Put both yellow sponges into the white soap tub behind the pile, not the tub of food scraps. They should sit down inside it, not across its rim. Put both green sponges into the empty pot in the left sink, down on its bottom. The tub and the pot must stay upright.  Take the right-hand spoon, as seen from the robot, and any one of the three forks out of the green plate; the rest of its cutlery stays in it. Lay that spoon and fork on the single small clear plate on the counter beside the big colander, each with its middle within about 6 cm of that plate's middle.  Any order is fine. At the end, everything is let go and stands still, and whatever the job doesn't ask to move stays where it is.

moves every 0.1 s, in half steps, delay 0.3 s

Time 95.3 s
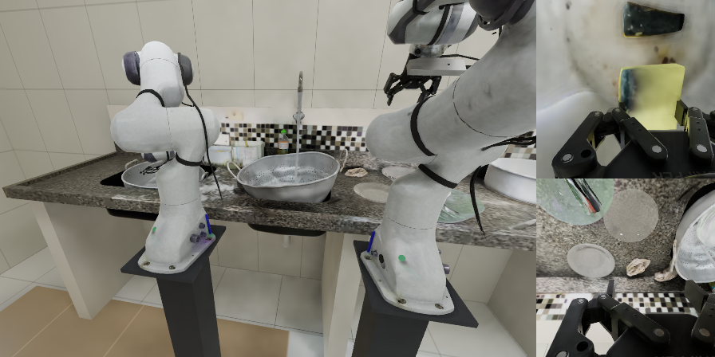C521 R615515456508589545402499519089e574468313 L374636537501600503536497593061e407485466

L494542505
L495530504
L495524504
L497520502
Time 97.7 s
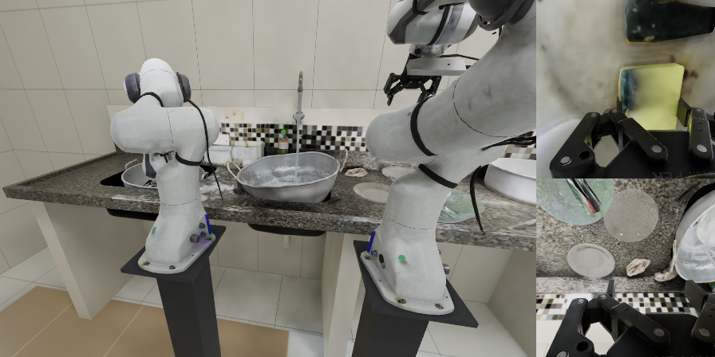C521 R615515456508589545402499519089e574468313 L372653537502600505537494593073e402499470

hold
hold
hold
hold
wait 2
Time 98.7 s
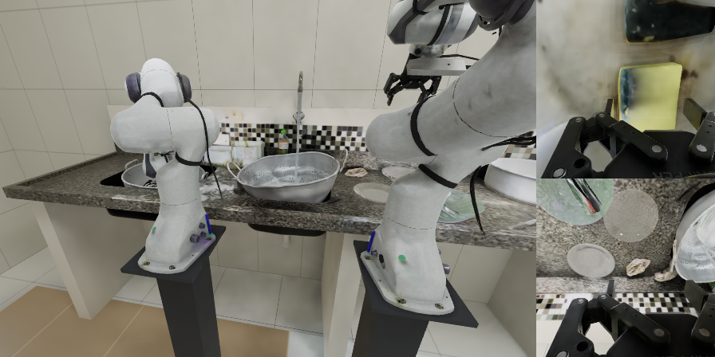C521 R615515456508589545402499519089e574468313 L372653537502600505537495593089e403499470

R517524493496496501460 L502470499
R534548485490492500460 L502440499
R549572479486490501460 L502410499
R547566483487490499460 L502412496
R550572484486490498469 L505400489
R555574485485490496477 L505396486
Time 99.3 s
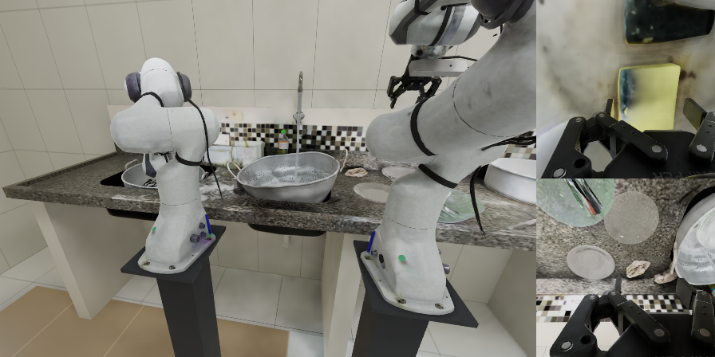C521 R617517455507590543401499517064e574468313 L371651538502600505537495593089e403497470

R562582483485488496488 L505392484
R551568488488490497500 L505412484
R552572490488490497500 L505410484
R555574487486488495500 L504406482
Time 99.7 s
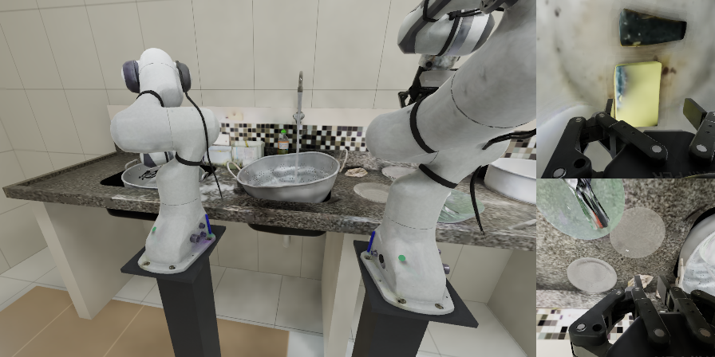C521 R623527452504593536401499512026e576465316 L371638539502600505536494593089e405489467

R560582484486488495500 L504398485
R551570488489490495500 L501414484
R552572487488490497500 L501410484
R554576486488488497500 L500406483
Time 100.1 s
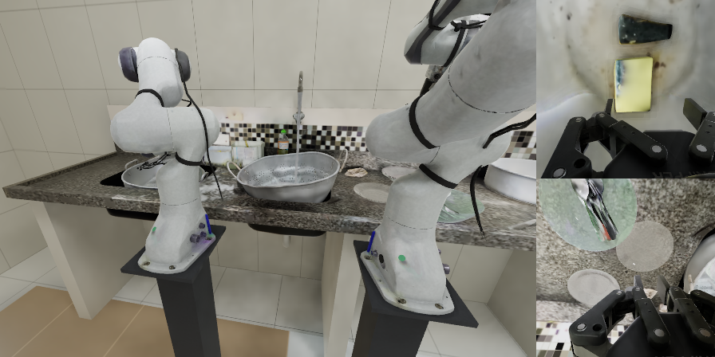C521 R629536449502595530400500507026e578460321 L372626539503600505536494593089e407480462

R560582481485486496500 L501398484
R549568486488490497500 L499416486
R552570487488490497500 L499412486
R557572486486488495500 L498408484
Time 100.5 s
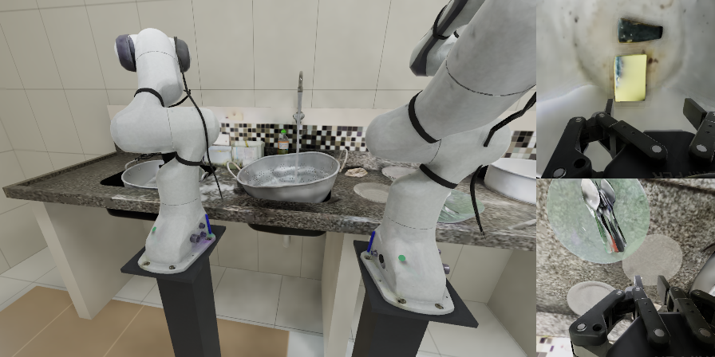C521 R636546446501597524400500502026e581455327 L372615539504600505536494593089e409472458

R566578482484486495500 L498400484
R557562486486488495500 L497416485
R559564487486488495500 L497412485
R562568487485488496500 L497408485
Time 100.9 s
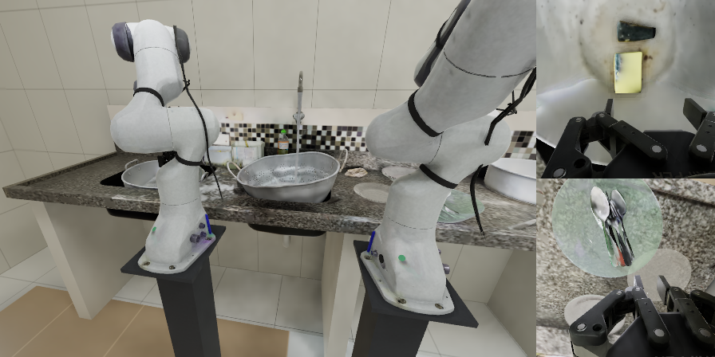C521 R642556443499598518400500498026e585450335 L372603539504600505536494593089e411466452

R564574486485486496500 L497406485
R555564490486488495500 L495418486
R550560494486488495500 L495442486
R542552497488488497500 L493468487
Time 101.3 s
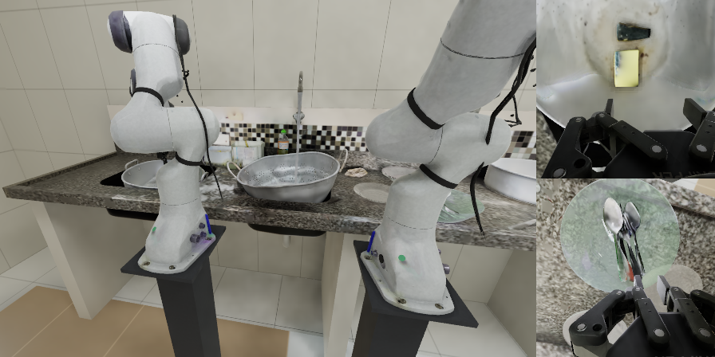C521 R649565440499599512400500493026e589446345 L373591539504600505536494593089e414461447

R537546500490488497500 L493486487
R534540500492490496500 L492494489
R528534502493492497500 L492494489
R522528504496494498500 L491492491
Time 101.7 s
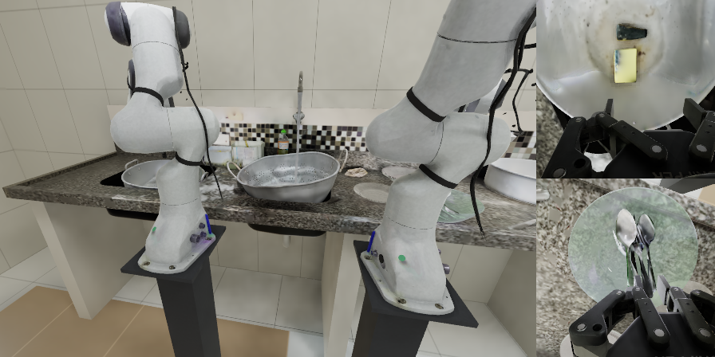C521 R655573437499600505401499489026e594444356 L373583539504600505536494593089e415457443

R520524503496494498500 L493490493
R516522505499494498500 L496490495
R516522505499494498500 L498492497
R516522505 L500496497
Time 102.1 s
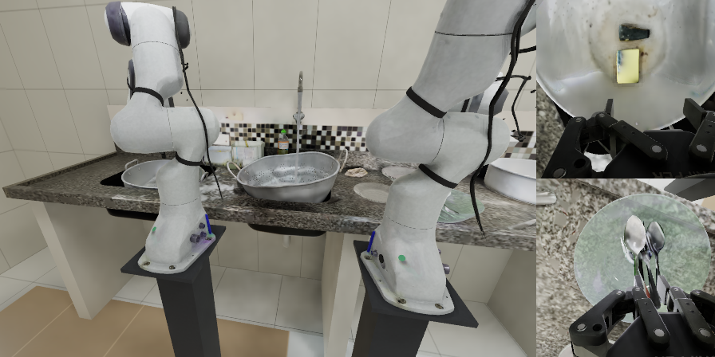C521 R658577436500600501401500486026e596443363 L372583538503600504536495593089e415457443

R512520506 L499498498
R509516509
R504512509
R503508510
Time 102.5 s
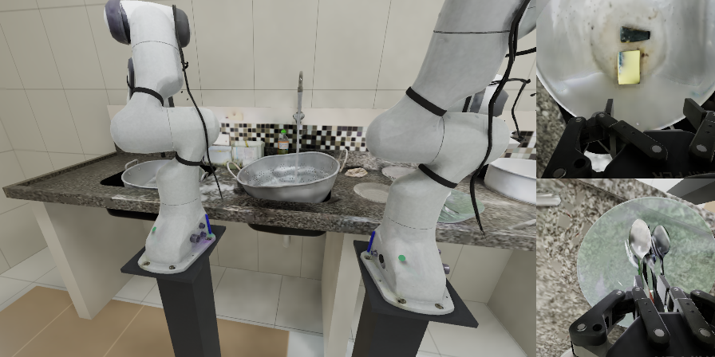C521 R660579435500600500401500485026e598443366 L372582537502600504537495593089e416457442

R501506512
R501506512
R501506509
R502506506
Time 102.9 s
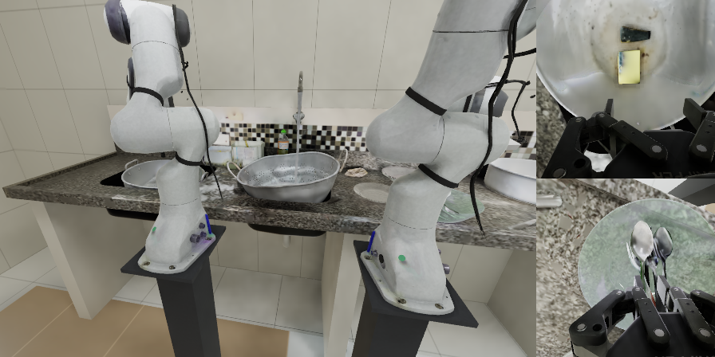C521 R661580435501600499401500484026e598443367 L372582537502600504537495593089e416457442

R501504502
hold
hold
hold
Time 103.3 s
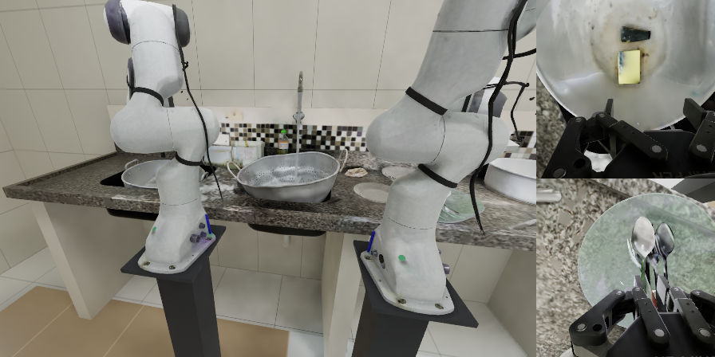C521 R661581436500600500401500484026e599443368 L372582537502600504537495593089e416457442

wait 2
R494526502498498501500
R491550504498496501500
R491552501
R490564497
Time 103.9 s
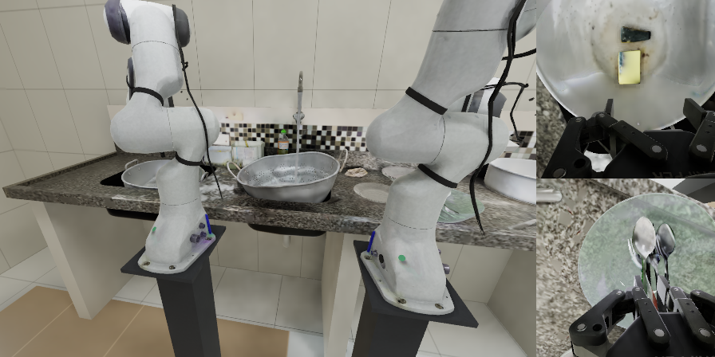C521 R661581437500600500401500484026e599443370 L372582537502600504537495593089e416457442

R491562494
R491550494
R491544491
R493538493
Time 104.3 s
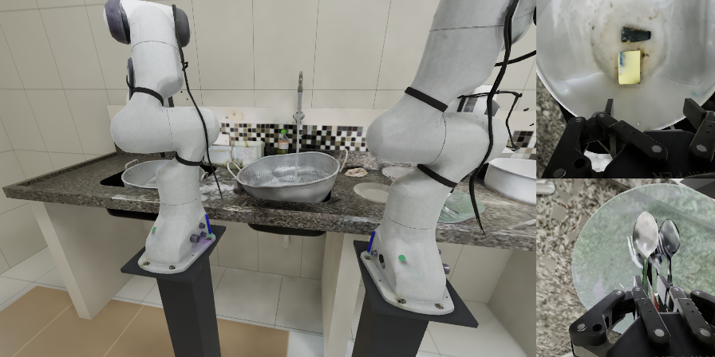C521 R661587438500600501402500482026e600443377 L372582537502600504537495593089e416457442

R493526493
R493524493
R491524494
R491522494
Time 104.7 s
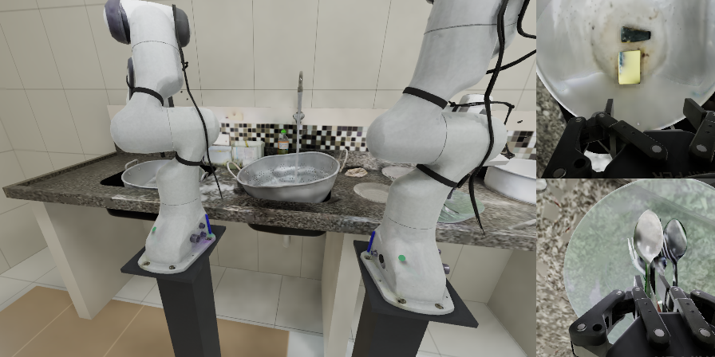C521 R661593438500600500402500482026e601444385 L372582537502600504537495593089e416457442

R491524494
R489526495
R489528495
R488522497
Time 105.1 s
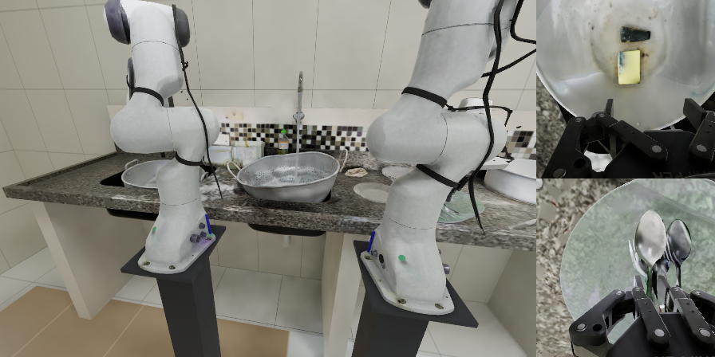C521 R661596438500600500402500482026e602445389 L372582537502600504537495593089e416457442

R489516495
R490510497
R492506499
R492504499
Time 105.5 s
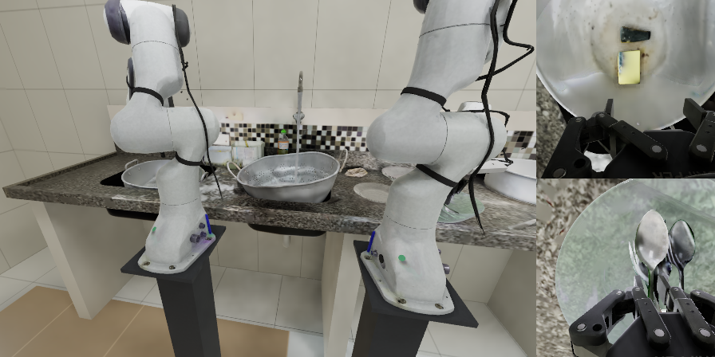C521 R661599437500600500402500482026e602446392 L372582537502600504537495593089e416457442

R492504499
R492504499
R493502497
R495502494
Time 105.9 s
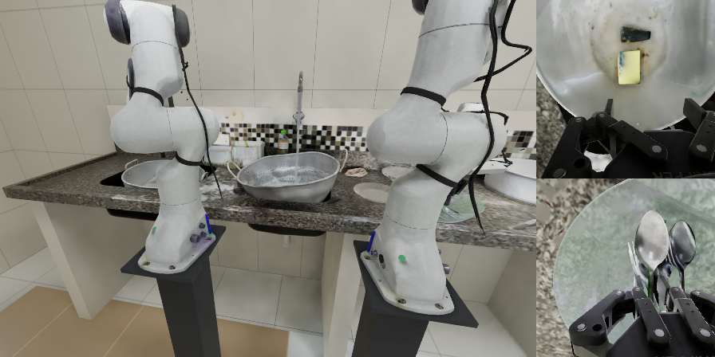C521 R661599437500600499402500482026e602446393 L372582537502600504537495593089e416457442

R498502494
R498502494
hold
hold
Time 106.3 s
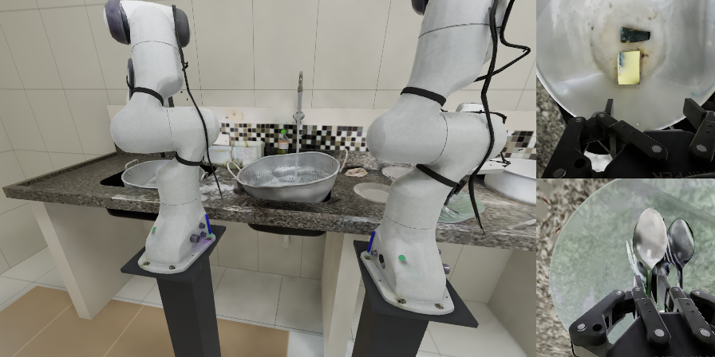C521 R660600438500600499402500481026e602446393 L372582537502600504537495593089e416457442

hold
hold
hold
R498498501500498500475
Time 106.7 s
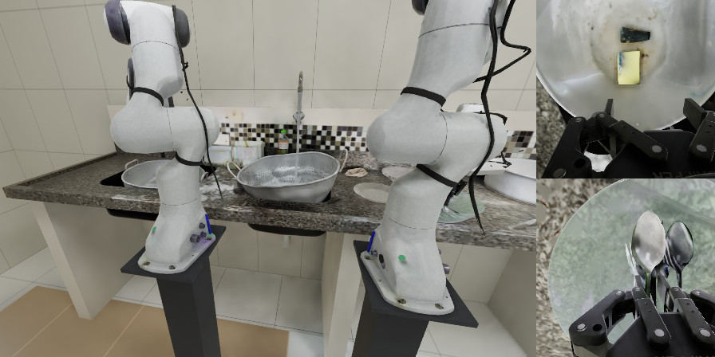C521 R660600437500600499402500482026e602446393 L372582537502600504537495593089e416457442

R500498500500498500475
R500498500500498500475
R500498500500498500491
R500498500500498500491
R500498500500498500491
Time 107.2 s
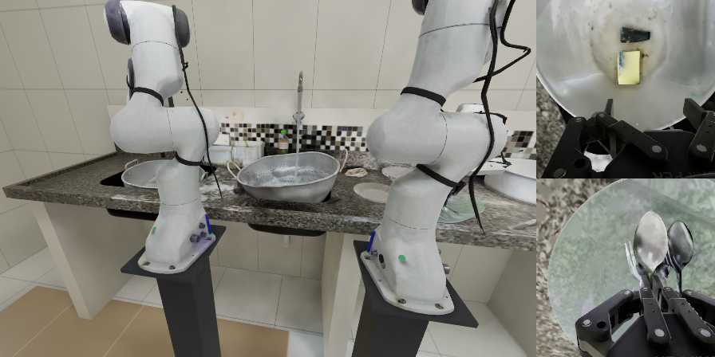C521 R660600437500600499402500482010e602446393 L372582537502600504537495593089e416457442

hold
hold
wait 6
R498482501
R498466501
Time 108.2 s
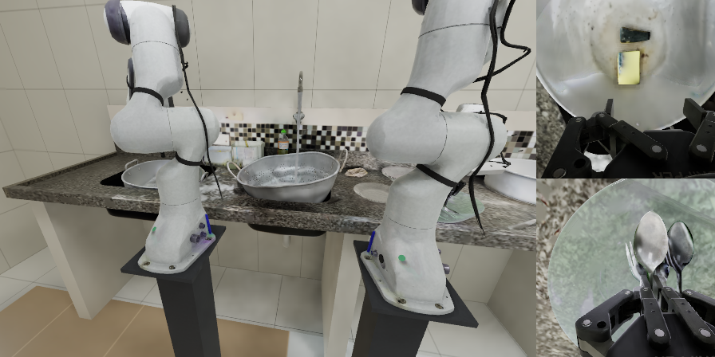C521 R660600437500600499402500481010e602446393 L372582537502600504537495593089e416457442

R491444509
R482426516505506504491
R467410529506508505491
R457402539506508505491
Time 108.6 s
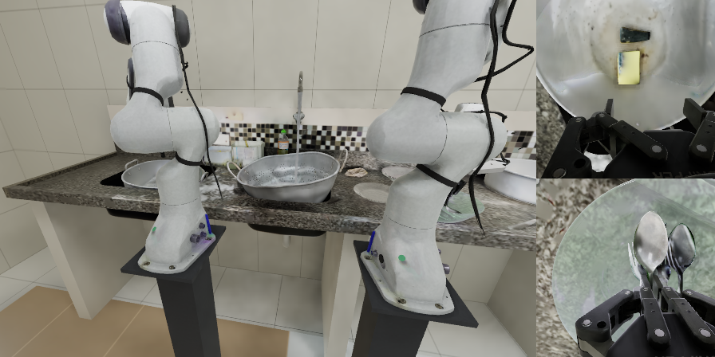C521 R661599437502600498402501478010e602446391 L372582537502600504537495593089e416457442

R464424529504508505491
R474450519502508503491
R487474507501506502491
R493492497498506501491
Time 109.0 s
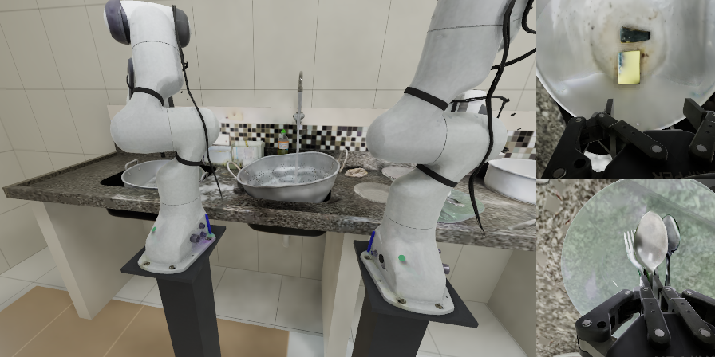C521 R657588440502600499402501478010e600443379 L372582537502600504537495593089e416457442

R494500495497506502491
R492500496497506502491
R493500497498506501491
R496498501
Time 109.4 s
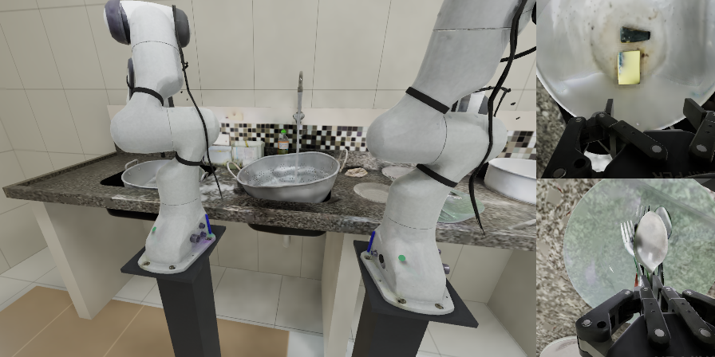C521 R656584442501600501402501479010e599443372 L372582537502600504537495593089e416457442

hold
hold
hold
hold
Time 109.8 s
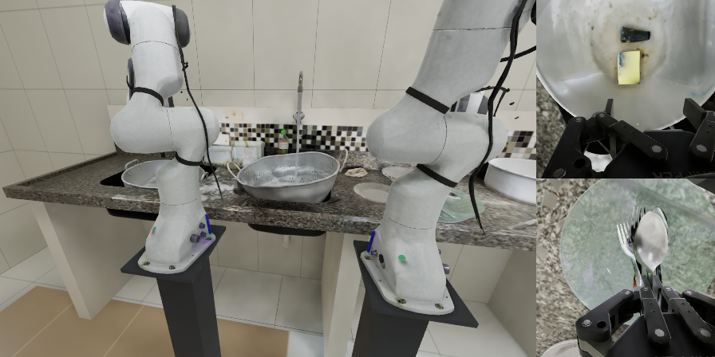C521 R655584442500600500402500481010e599443372 L372582537502600504537495593089e416457442

R477500519500502500491
R453502537500506500491
R430504553501508502491
R441504545501506502491
R436506549501506502491
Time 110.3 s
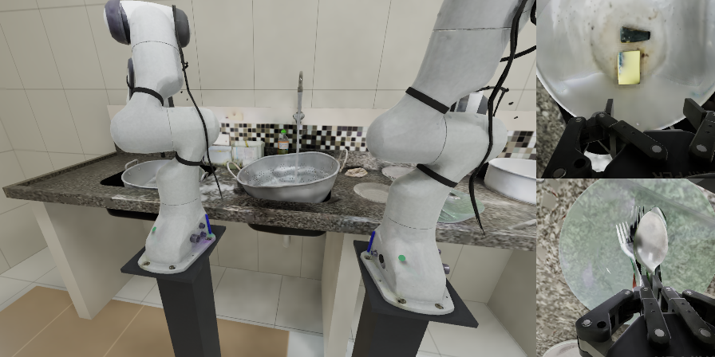C521 R654584443501600500402501482010e599443373 L372582537502600504537495593089e416457442

R433506551502508503491
R425508560502510503491
R438510547502508503491
R435512550502510503491
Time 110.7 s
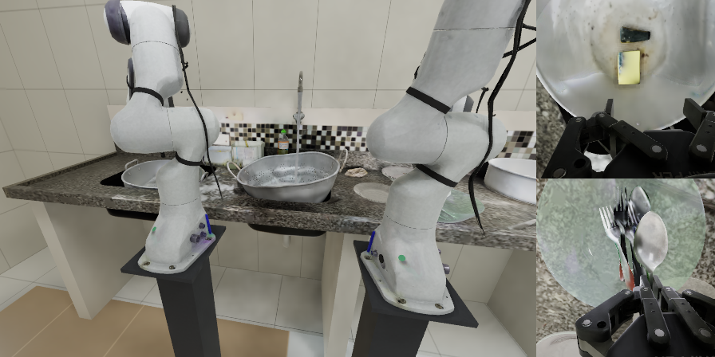C521 R646584449502600499401501485010e597442374 L372582537502600504537495593089e416457442

R433516554502512503491
R424518562501512504491
R441518552501508504491
R441526555500510503491
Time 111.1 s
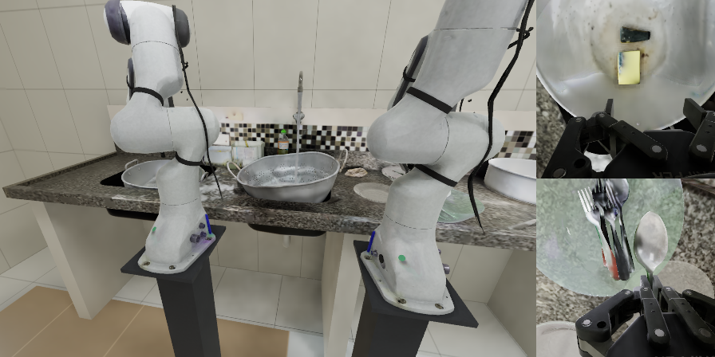C521 R637583456502600499401502489010e596442376 L372582537502600504537495593089e416457442

R443532561500512503491
R437536573500514500491
R452534564500510500491
R457554560500506500491
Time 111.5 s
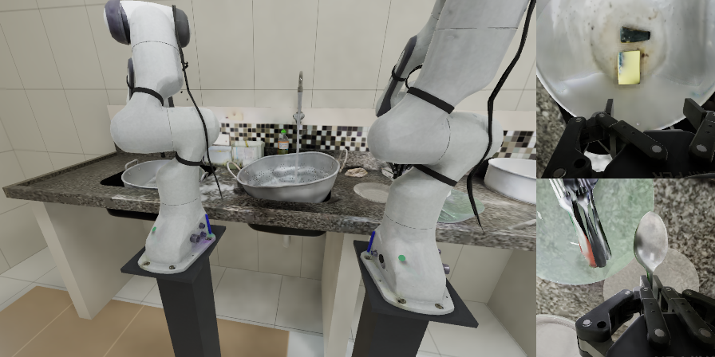C521 R626583461500600500400500494010e595442377 L372582537502600504537495593089e416457442

R464568556
R469576552
R476578545
R484576539
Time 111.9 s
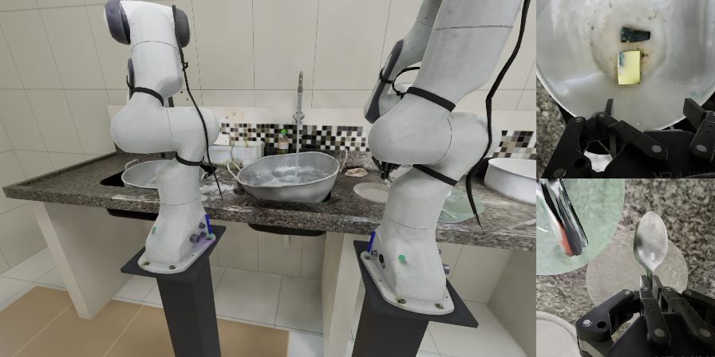C521 R618586467500600500400500498010e593443383 L372582537502600504537495593089e416457442

R492568533
R497560530
R498552528
R500540524
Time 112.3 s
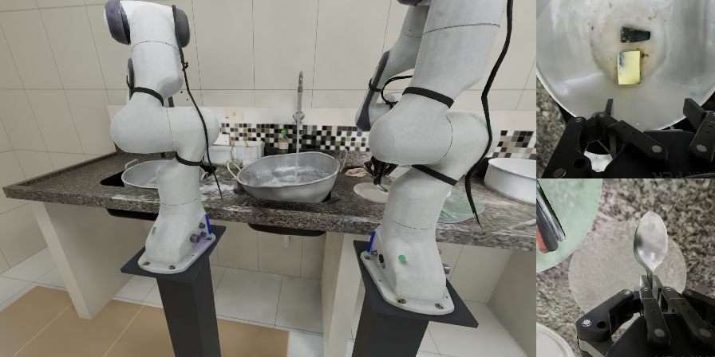C521 R613594471500600500400500500010e592445393 L372582537502600504537495593089e416457442

R502536523
R502536520
R504540519
R506542518
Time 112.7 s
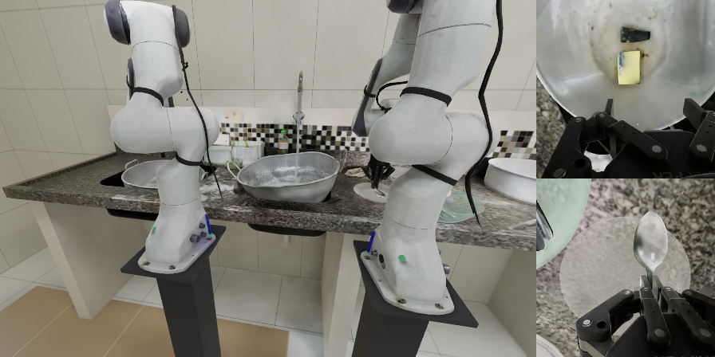C521 R613598472500600499400500500010e591446399 L372582537502600504537495593089e416457442

R507542517
R507536517
R509530516
R509526516
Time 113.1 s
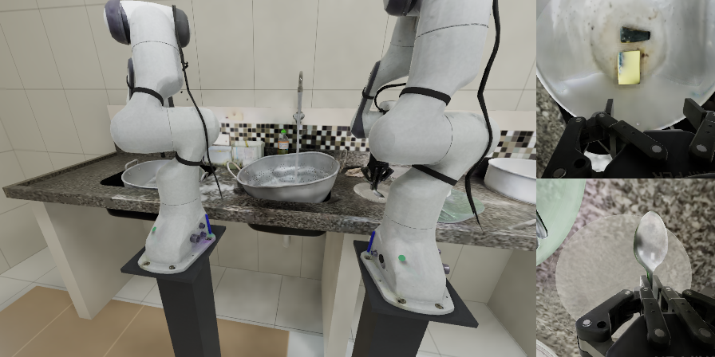C521 R612600472500600500400500500010e590447401 L372582537502600504537495593089e416457442

R509524516
R509524516
R507524513
R506520508
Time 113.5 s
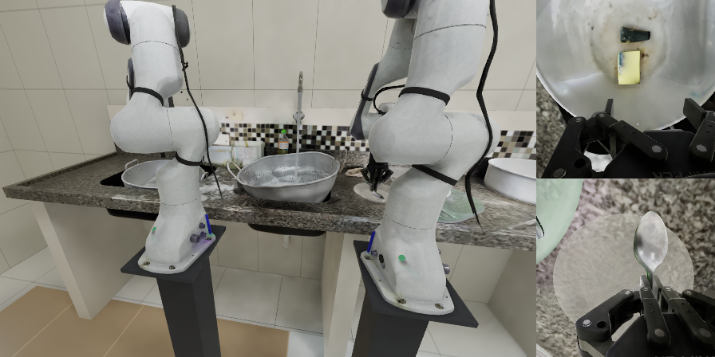C521 R612601473500600500400500500010e590448403 L372582537502600504537495593089e416457442

R501514504
R500504503
hold
R496496495
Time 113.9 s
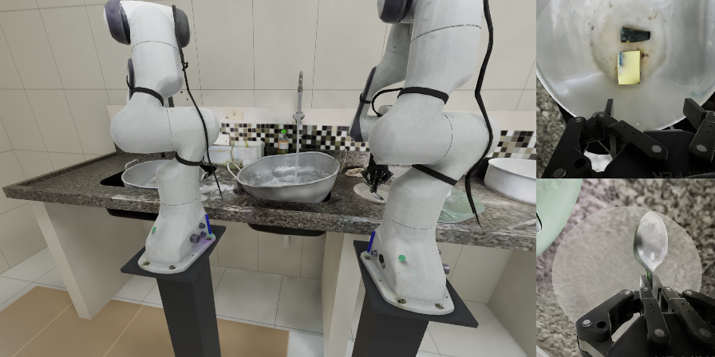C521 R613604474500600500400500499010e590449406 L372582537502600504537495593089e416457442

R496496495
R496496495
R496496495
R496496495
R498496494
R498496494
R499496496
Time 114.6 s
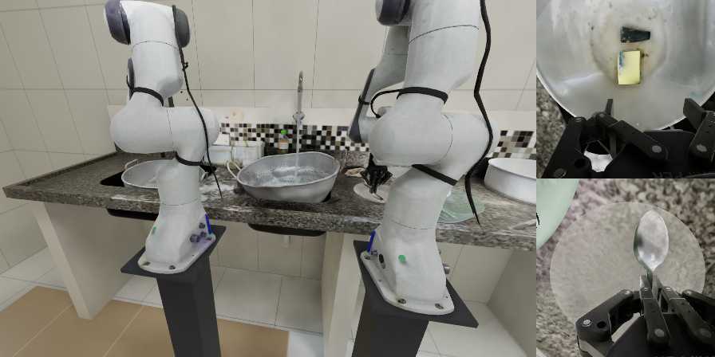C521 R613605475500600500400500499010e590450408 L372582537502600504537495593089e416457442

R499496496
R499496496
R499496496
R499496496
R499496496
R498496497
R498496497
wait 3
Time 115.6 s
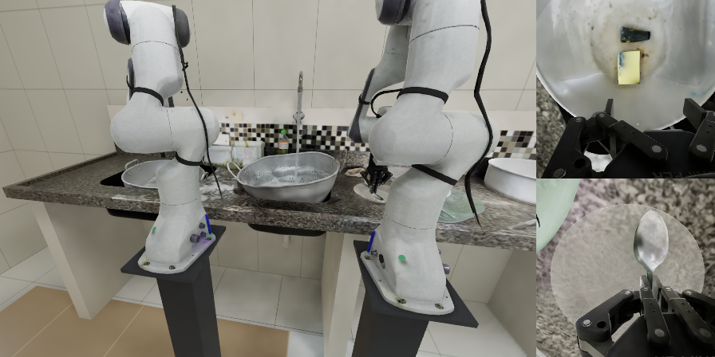C521 R613605475500600500400500499010e590450407 L372582537502600504537495593089e416457442

R500500503500502500519
R501500504500502500519
R501500504500502500519
R501500504500502500509
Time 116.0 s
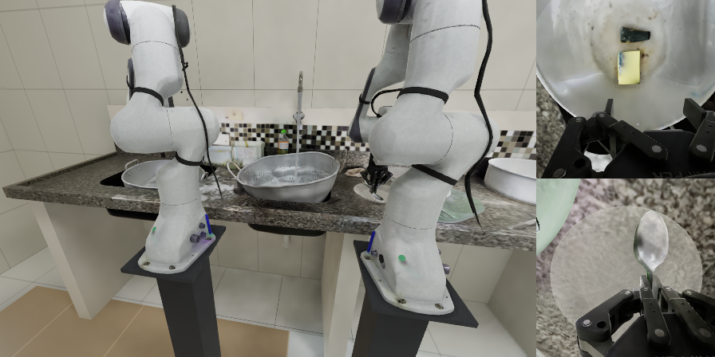C521 R613604474500600500400500499010e590449407 L372582537502600504537495593089e416457442

hold
hold
hold
hold
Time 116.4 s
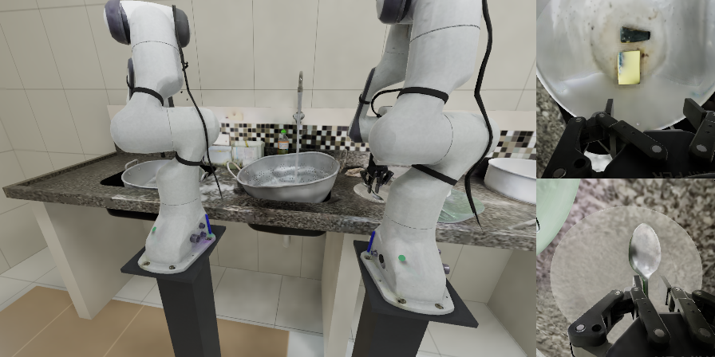C521 R613604474500600500400500499028e590449407 L372582537502600504537495593089e416457442

hold
hold
hold
hold
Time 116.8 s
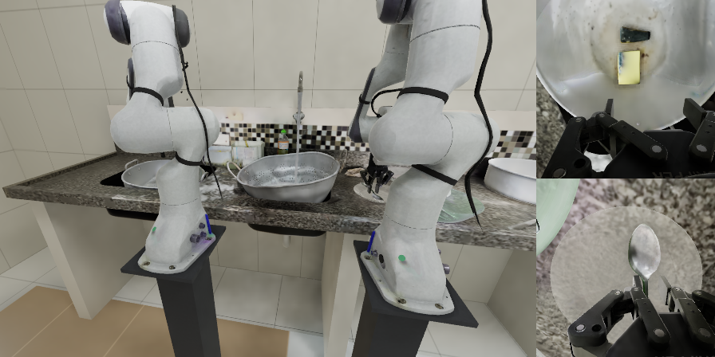C521 R613604474500600500400500500028e590449407 L372582537502600504537495593089e416457442

hold
hold
hold
hold
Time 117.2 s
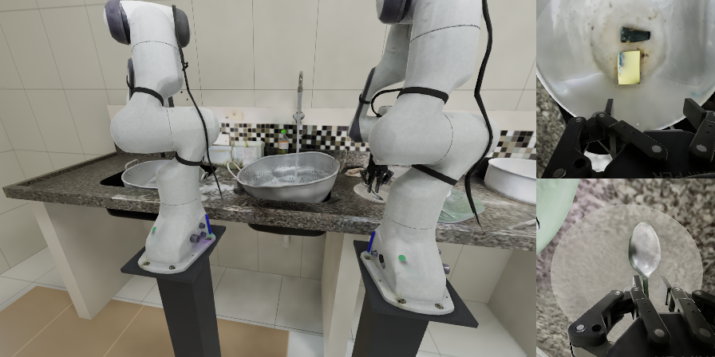C521 R613604475500600500400500500028e590449407 L372582537502600504537495593089e416457442

R515458487
R531412478
R556384457498494501500
R572366443500488503500
R578396431500480507500
R580434423500472510500
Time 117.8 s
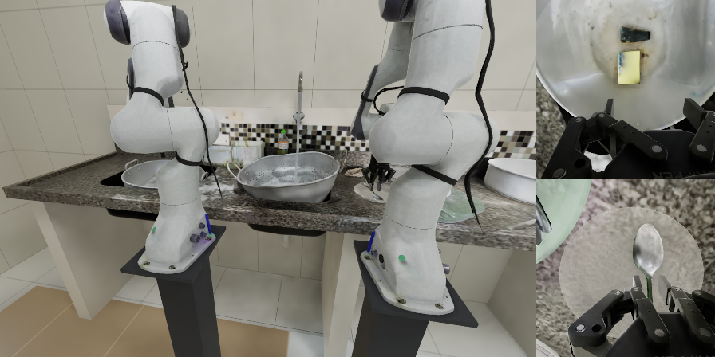C521 R616600474500600499400500500028e591448402 L372582537502600504537495593089e416457442

R579468418500466510500
R558492436498472504500
R555502440496470505493
R558504441496468505493
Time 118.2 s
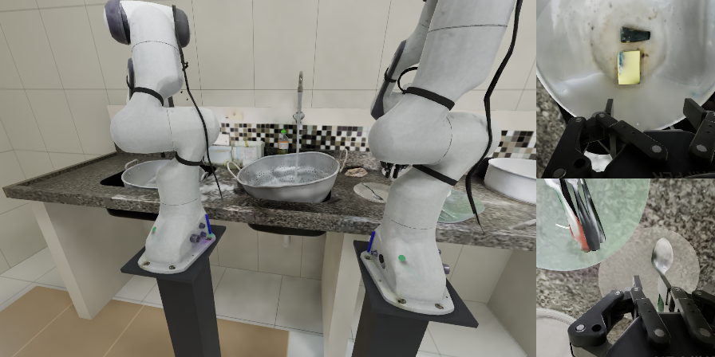C521 R627584467496600499400496493028e595443385 L372582537502600504537495593089e416457442

R572504436496466508493
R565502446496472505500
R571500448497472507500
R572500450497470507500
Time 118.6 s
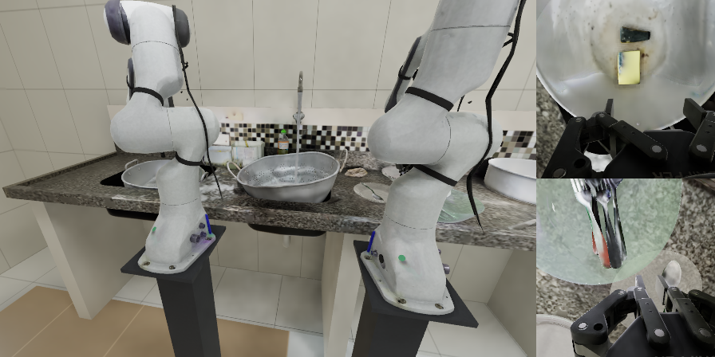C521 R636584459492600498402492480022e597443382 L372582537502600504537495593089e416457442

R582500446496466508500
R570502457496474508500
R571518458495476506500
R566530462494478505500
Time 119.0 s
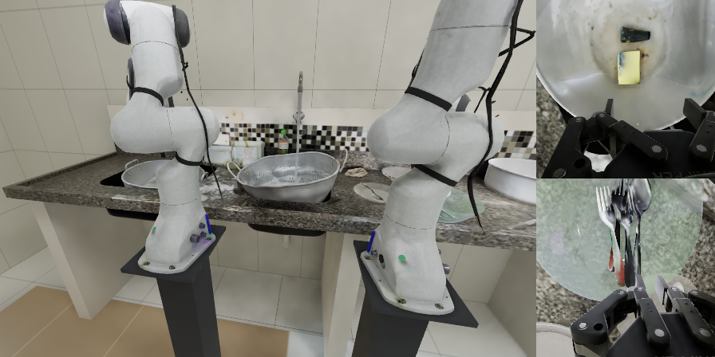C521 R645584451488599496406488467021e599443380 L372582537502600504537495593089e416457442

R560536464492478503500
R547546473493484500500
R533550484493490500500
R526550491494492499500
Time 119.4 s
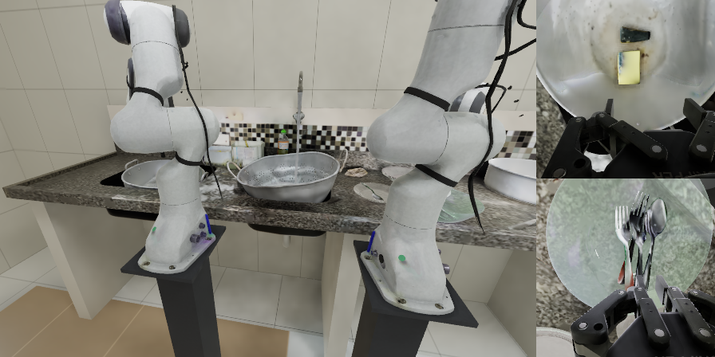C521 R653584445485599496411484458021e600443382 L372582537502600504537495593089e416457442

R524546495495494496500
R523542498496494495500
R522538499496494495500
R522536499498494497500
